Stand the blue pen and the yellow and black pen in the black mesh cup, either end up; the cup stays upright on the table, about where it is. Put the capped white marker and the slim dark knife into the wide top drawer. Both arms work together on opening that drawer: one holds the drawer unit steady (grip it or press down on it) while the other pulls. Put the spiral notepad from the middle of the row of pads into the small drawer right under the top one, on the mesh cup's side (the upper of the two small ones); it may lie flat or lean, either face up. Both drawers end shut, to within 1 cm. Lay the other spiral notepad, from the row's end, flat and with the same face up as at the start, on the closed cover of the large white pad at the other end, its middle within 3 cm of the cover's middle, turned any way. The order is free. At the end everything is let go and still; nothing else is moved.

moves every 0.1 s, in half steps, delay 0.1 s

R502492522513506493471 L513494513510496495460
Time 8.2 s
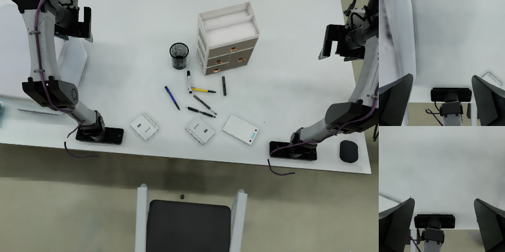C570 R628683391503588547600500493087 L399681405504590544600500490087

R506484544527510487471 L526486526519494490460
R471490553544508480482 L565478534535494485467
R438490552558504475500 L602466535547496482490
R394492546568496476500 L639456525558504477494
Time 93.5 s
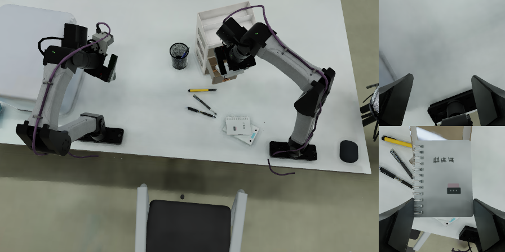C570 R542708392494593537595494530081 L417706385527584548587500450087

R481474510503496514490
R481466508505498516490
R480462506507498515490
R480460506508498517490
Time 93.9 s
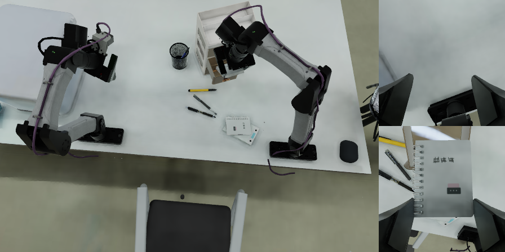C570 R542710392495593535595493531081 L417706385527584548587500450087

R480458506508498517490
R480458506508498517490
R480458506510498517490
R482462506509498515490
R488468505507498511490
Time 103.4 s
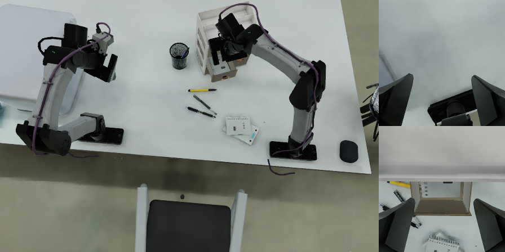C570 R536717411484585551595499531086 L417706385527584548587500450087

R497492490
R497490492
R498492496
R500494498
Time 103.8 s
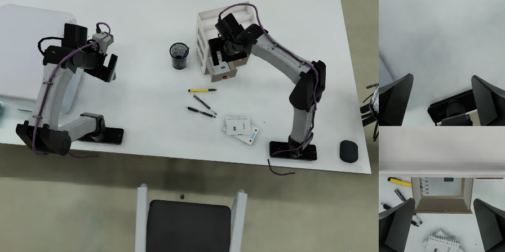C570 R535716411484585550595499531086 L417706385527584548587500450087

hold
hold
hold
hold
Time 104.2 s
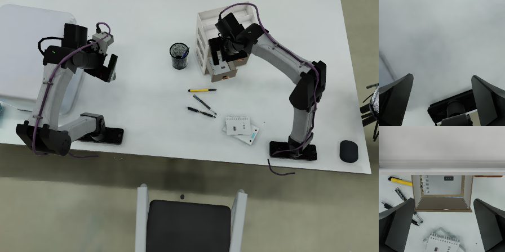C570 R535716410485585550595499531086 L417706385527584548587500450087

R486480519519502508480
R473458539538504517480
R486446517556506523487
R501444492567506526500
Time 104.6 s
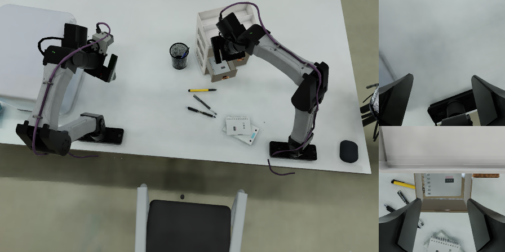C570 R534712411481579559595500531067 L417706385527584548587500450087

R516458456564508524500
R515460446563508526500
R499480462565508530500
R486500477565510534500
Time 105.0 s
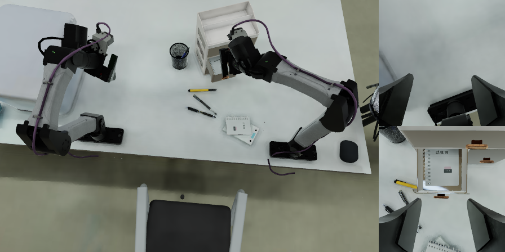C570 R540707396474559577595500532067 L417706385527584548587500450087

R485564489550506524500
R491612489535502511500
R487598511523500506500
R475564530517498507500
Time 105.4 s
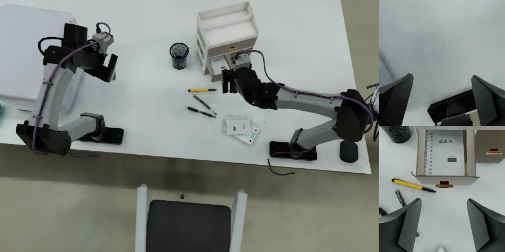C570 R541724390471546584594499533066 L417706385527584548587500450087

R467530551515498507500
R477528554510498503500
R481526560506498499500
R476520564504494500500
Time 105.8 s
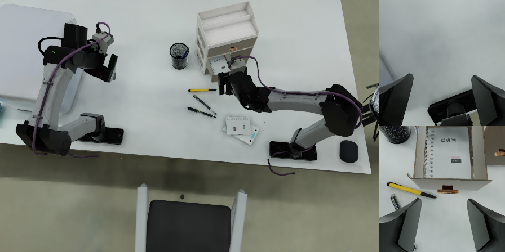C570 R538728396472543586595498532066 L417706385527584548587500450087

R465510576502492502500
R459506584502492502500
R460510590502494502500
R460510592504494502500
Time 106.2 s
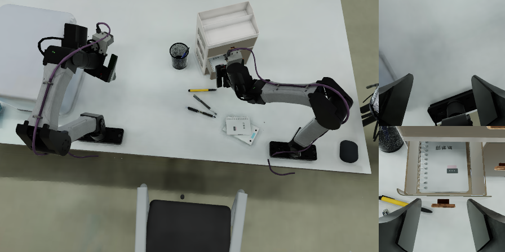C570 R535729407473544586595498531066 L417706385527584548587500450087

R465510583504496504500
R469510575504496504500
R475510558504496504500
R480510546504496502500
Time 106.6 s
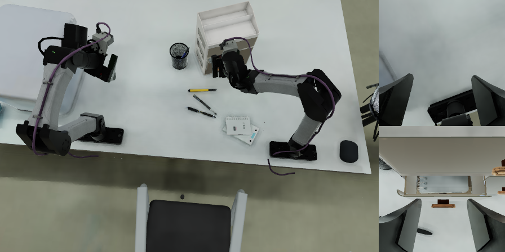C570 R532728417474544586595498530066 L417706385527584548587500450087

R485510534504496502500
R486512527
R490516523
R490518521
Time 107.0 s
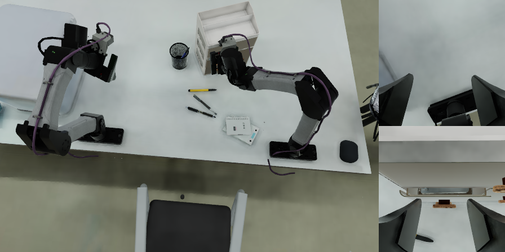C570 R531727419473543586595499530066 L417706385527584548587500450087

R492520521
R492520521
R491516517
R491504511504496504500
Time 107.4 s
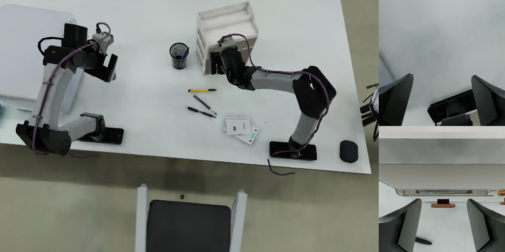C570 R531731420474544586595497530066 L417706385527584548587500450087

R491492507505498506500
R492490505504498504500
R496494502
R498496502
